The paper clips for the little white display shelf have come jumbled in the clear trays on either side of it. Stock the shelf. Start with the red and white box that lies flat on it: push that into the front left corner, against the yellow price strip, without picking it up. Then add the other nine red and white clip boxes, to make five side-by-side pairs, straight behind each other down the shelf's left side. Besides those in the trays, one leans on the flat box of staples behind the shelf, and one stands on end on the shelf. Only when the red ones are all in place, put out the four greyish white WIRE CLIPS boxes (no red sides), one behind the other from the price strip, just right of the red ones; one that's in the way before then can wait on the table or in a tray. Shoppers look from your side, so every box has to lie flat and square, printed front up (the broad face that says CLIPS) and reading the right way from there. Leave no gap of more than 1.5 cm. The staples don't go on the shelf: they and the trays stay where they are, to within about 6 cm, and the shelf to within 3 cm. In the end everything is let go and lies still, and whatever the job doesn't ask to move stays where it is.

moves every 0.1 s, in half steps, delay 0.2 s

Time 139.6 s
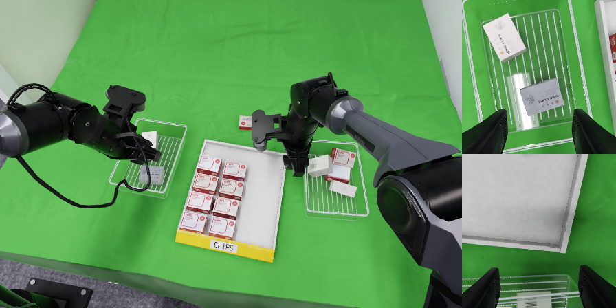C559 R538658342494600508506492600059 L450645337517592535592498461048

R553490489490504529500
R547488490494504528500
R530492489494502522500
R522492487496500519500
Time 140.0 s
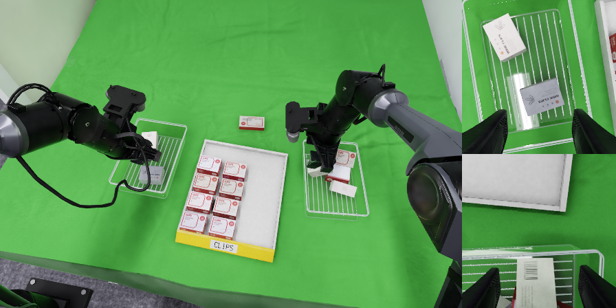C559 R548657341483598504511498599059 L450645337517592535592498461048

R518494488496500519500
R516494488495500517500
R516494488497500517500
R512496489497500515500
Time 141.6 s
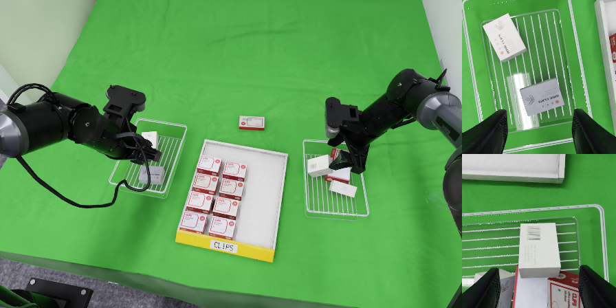C559 R558656339464593502514503599059 L450645337517592535592498461048

hold
hold
hold
R496516501
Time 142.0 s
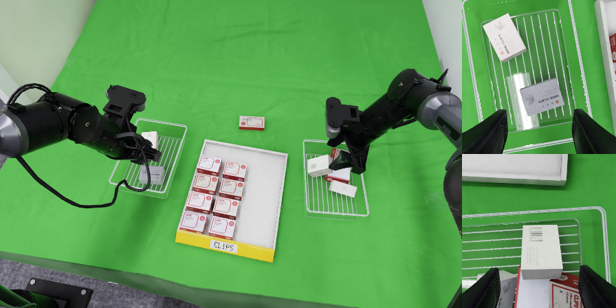C559 R558655339463593502514503599059 L450645337517592535592498461048

R494532501499502504500
R488542502
R487542507
R488536509
R491522508
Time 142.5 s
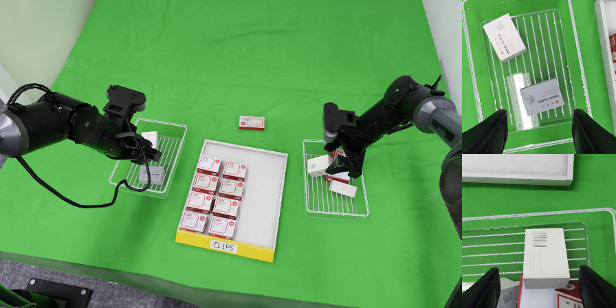C559 R557660338461592500514506599059 L450645337517592535592498461048

R491518506
R489516506
R489518506
R489518504
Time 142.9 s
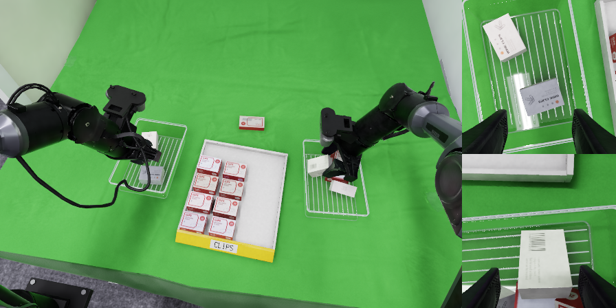C559 R556664338461592501516505599059 L450645337517592535592498461048

R489520504
R487518505
R489514506
R493508506
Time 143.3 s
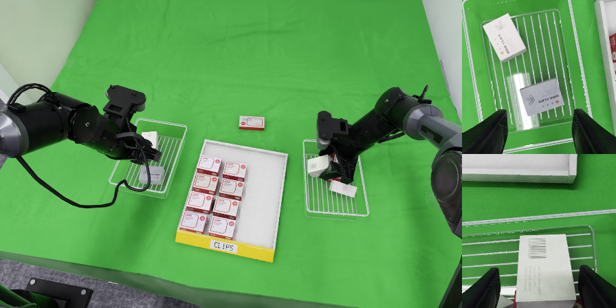C559 R555667338461592501515505599059 L450645337517592535592498461048

R495504505
R497502505
R497502505
R497502505
R497502503
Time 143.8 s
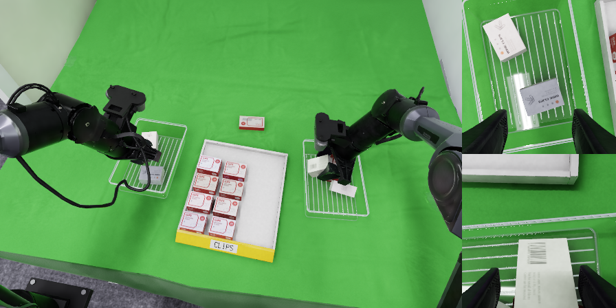C559 R555668339461592501515505599059 L450645337517592535592498461048

hold
hold
hold
hold
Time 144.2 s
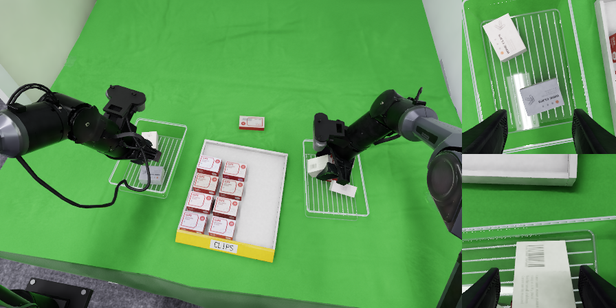C559 R554668339462592502515504599059 L450645337517592535592498461048

R500498500500500500470
R500498500500500500470
R500500500500500500484
R500500500500500500492
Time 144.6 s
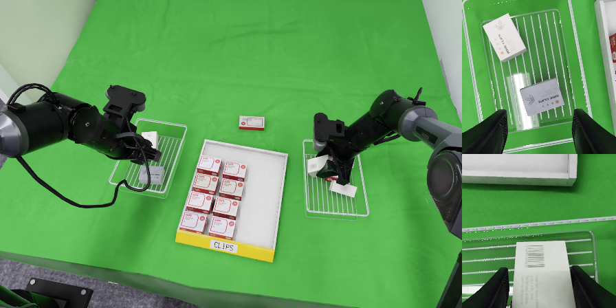C559 R554668339462592502515504599042 L450645337517592535592498461048

R500500500500500500492
R500498500500500500493
R500474500
R500448500
R498426500
R501410504
R503408505
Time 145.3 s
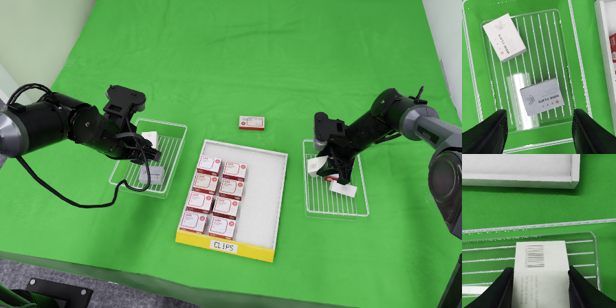C559 R554665338461592501515505599037 L450645337517592535592498461048

R505410503
R487436478497498486490
R468460454491496475490
R463478449490496473490
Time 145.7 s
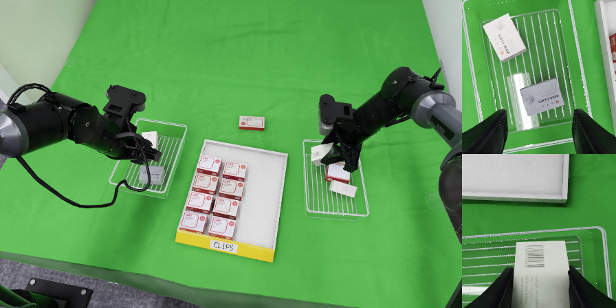C559 R553652339461592501515505599037 L450645337517592535592498461048

R466490438487496470490
R471494429489496466490
R481494441491498469490
R487496437495498466490
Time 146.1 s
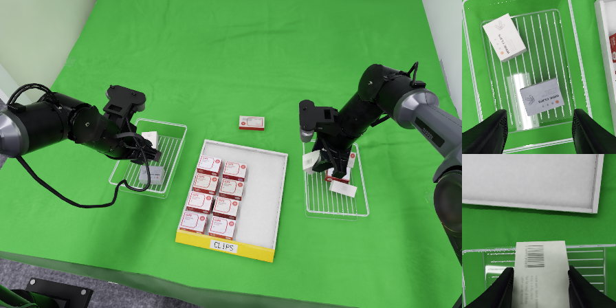C559 R545650329476597494511509599037 L450645337517592535592498461048

R489498431496496464490
R496498444498498470490
R498498443501496467490
R503500436505496464490
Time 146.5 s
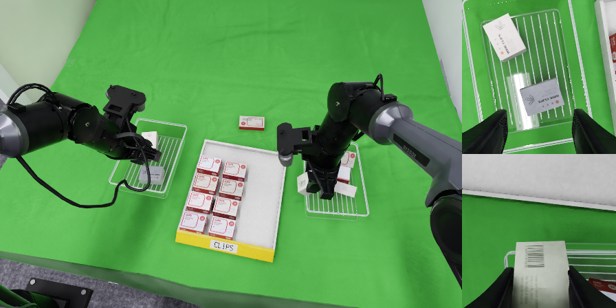C559 R541650317494599488509513599037 L450645337517592535592498461048

R508498451506496470490
R514502448507494468490
R516504441509492463490
R518500457508494472490
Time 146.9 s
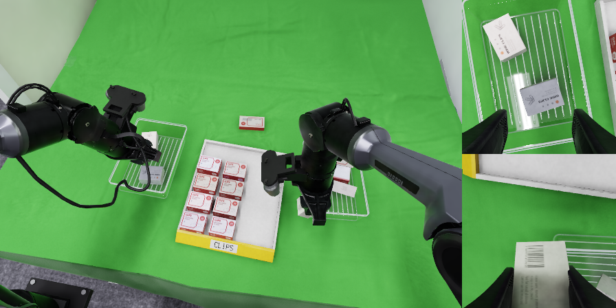C559 R541651307510599488507512599037 L450645337517592535592498461048

R520502457510492471490
R527504453512488469490
R523502464511490473490
R526502468511490475490
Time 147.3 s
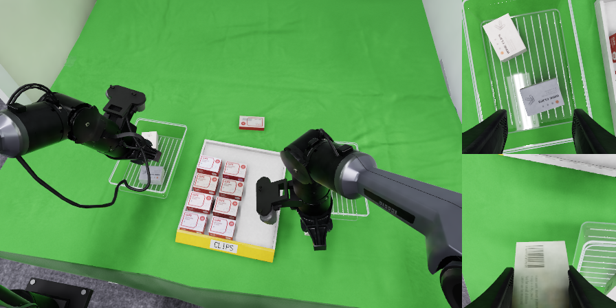C559 R543653296528596491502509600037 L450645337517592535592498461048

R525502472513488475490
R529502471513488475490
R523510483512492481490
R517514494510494488490
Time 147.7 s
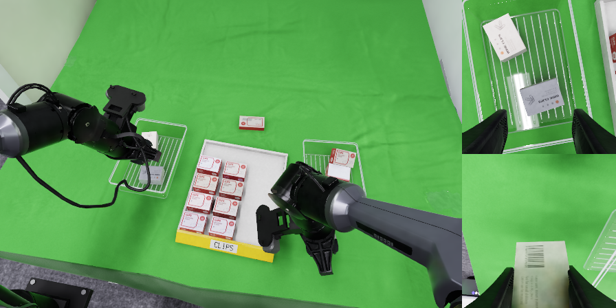C559 R546654290540592495497506600037 L450645337517592535592498461048

R511516502509496492490
R509516502507496494490
R509516502505498493490
R510516500503498493490
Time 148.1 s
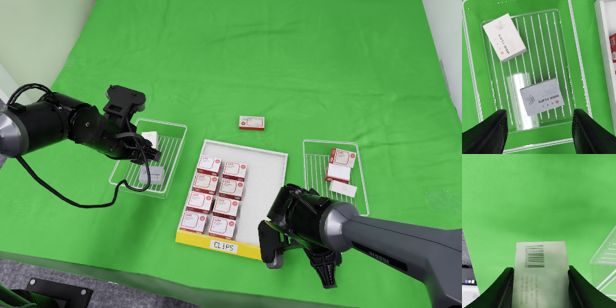C559 R548657287545589500494503600037 L450645337517592535592498461048

R510516500503496493490
R510514500505496493490
R509510502505498495490
R507504505
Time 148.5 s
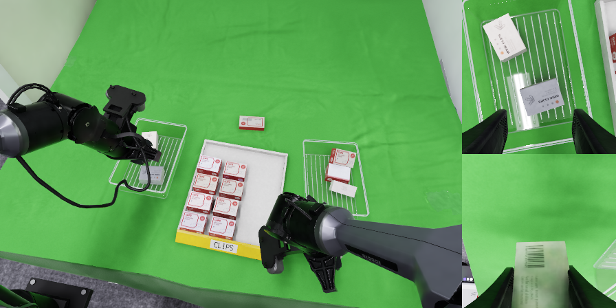C559 R549659286547588501493503600037 L450645337517592535592498461048

R506500507
R506500507
R506500507
R506500507
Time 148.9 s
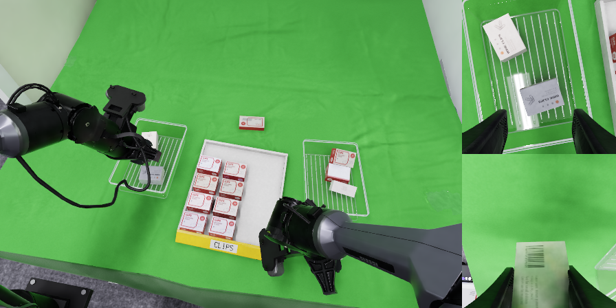C559 R549660286548588502493502600037 L450645337517592535592498461048

R503500505
hold
hold
hold
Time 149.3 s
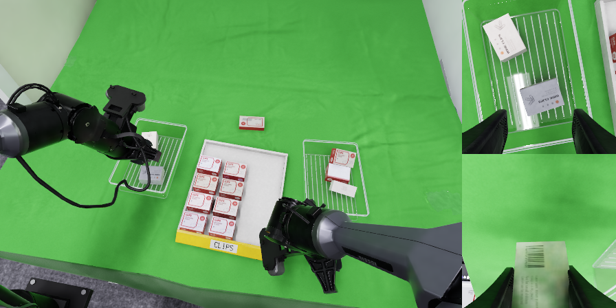C559 R550660287549587503492501600037 L450645337517592535592498461048

hold
R500514500
R500524500500500498490
R500530498
R500522498
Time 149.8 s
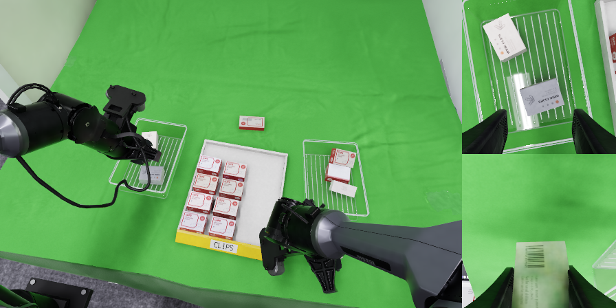C559 R550662287549587503492501600037 L450645337517592535592498461048

R500518498500498498490
R500516498
R500518498
R500518498
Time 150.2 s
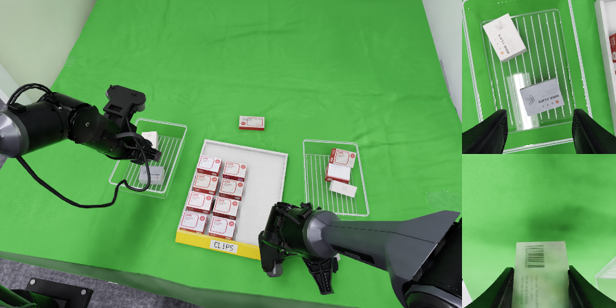C559 R550665287550587503492501600037 L450645337517592535592498461048

R500518498500500498490
R500516498
R502510498
R500504498
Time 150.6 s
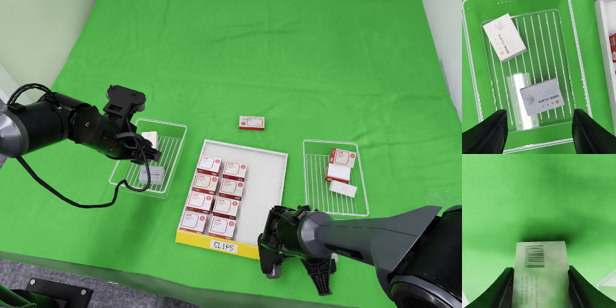C559 R550668287551586503492502600037 L450645337517592535592498461048

R500502498
hold
R500502498500500500514
R500502498500500500513
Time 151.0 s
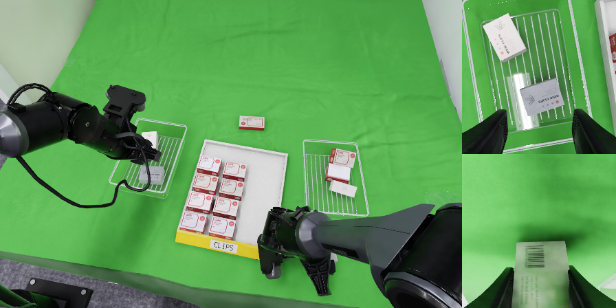C559 R550668287551586503492501600037 L450645337517592535592498461048

R500502498500500500509
hold
hold
hold
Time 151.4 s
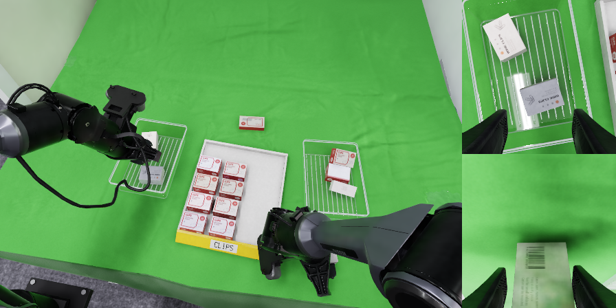C559 R550668287551586503492501600049 L450645337517592535592498461048

R496480499
R490458500
R485440499
R480430500
R478428501
R477428499
R484450499523540503500
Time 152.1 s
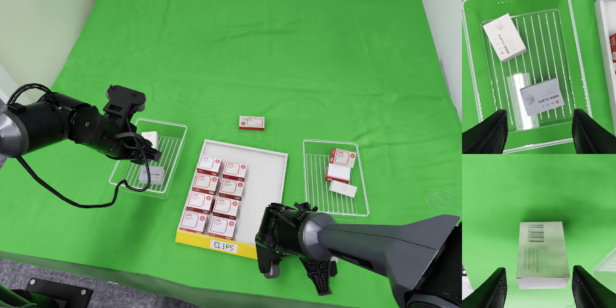C559 R548659287552585504492501600049 L450645337517592535592498461048

R489470498546580505500
R494486499567614506500
R494488499575624507500
R494490499577628508500
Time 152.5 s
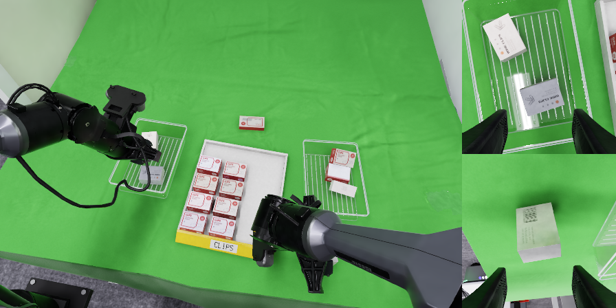C559 R547654286553585503523482596049 L450645337517592535592498461048

R494492501577628508500
R492492502577628508500
R494492501575628507500
R492492530555594519500
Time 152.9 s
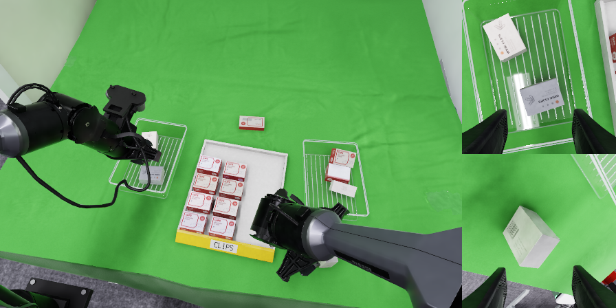C559 R547654285553585503575451544049 L450645337517592535592498461048

R490494559539558531500
R493494583528528535500
R494492595527516539500
R496490578521510530500
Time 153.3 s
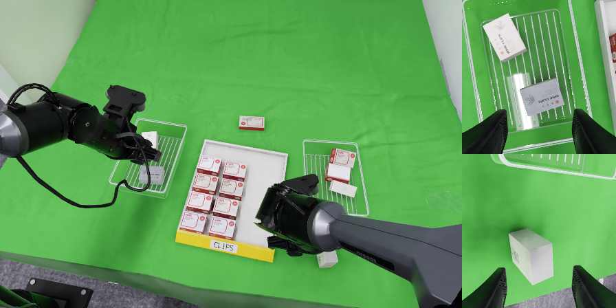C559 R546655289548588504588452499049 L450645337517592535592498461048

R504488579520506526500
R513488581522508526500
R515486583524508526500
R526486582525508523500
